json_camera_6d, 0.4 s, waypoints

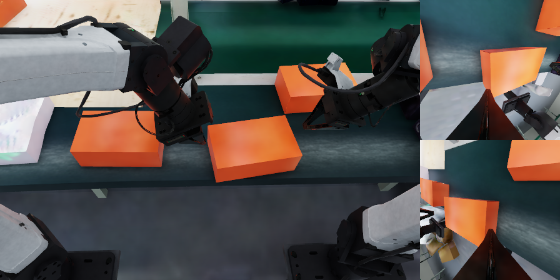R 210 -34 586, -58 33 75, 81 10 58, 0. L -18 -3 547, 37 45 81, 91 -35 -22, 0. Camera 552, 2 -57 -82
{"right": {"position": [0.210, -0.034, 0.586], "rotation": [-0.117, -0.937, 0.329, 0.808, 0.103, 0.580], "gripper": 0.000}, "left": {"position": [-0.018, -0.003, 0.547], "rotation": [-0.179, -0.822, 0.541, 0.911, -0.347, -0.225], "gripper": 0.000}}

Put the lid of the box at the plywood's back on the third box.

{"right": {"position": [0.204, -0.031, 0.582], "rotation": [-0.114, -0.927, 0.359, 0.773, 0.144, 0.618], "gripper": 0.000}, "left": {"position": [-0.020, -0.002, 0.554], "rotation": [-0.204, -0.822, 0.532, 0.918, -0.349, -0.187], "gripper": 0.000}}
